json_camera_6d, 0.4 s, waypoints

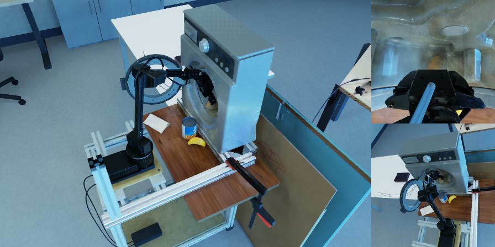R 102 -109 1215, 37 51 77, 46 62 -63, 49. Camera 934, -1 -72 -70
{"arm": {"position": [0.102, -0.109, 1.215], "rotation": [0.808, -0.588, 0.002, 0.456, 0.624, -0.635], "gripper": 0.049}}

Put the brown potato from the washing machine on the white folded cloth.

{"arm": {"position": [0.116, -0.086, 1.244], "rotation": [0.815, -0.579, 0.004, 0.447, 0.624, -0.641], "gripper": 0.049}}
